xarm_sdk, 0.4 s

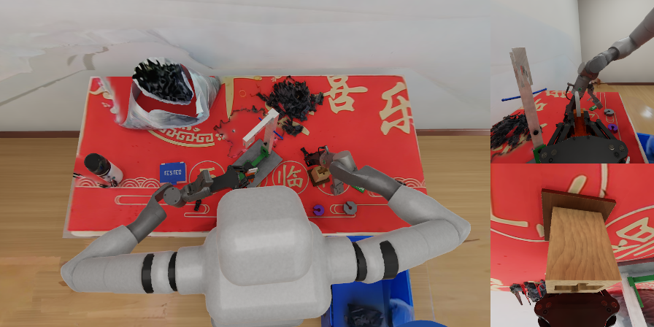R 400 -228 40, 43 24 -87, -48 88 0, 17. L 284 12 245, 23 -96 13, -97 -23 -1, 15. Camera 0 44 1200, 32 -1 -95, -5 -100 0
right.set_servo_cartesian([399.9, -228.2, 39.6, 179.8, 29.4, -151.2])
right.set_gripper_position(198)
left.set_servo_cartesian([284.2, 12.1, 245.4, -2.3, -82.6, 105.7])
left.set_gripper_position(181)

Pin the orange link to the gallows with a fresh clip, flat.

right.set_servo_cartesian([389.3, -190.0, 128.5, 179.2, 28.7, -147.9])
right.set_gripper_position(0)
left.set_servo_cartesian([347.3, 12.9, 251.1, -1.1, -76.2, 127.8])
left.set_gripper_position(0)
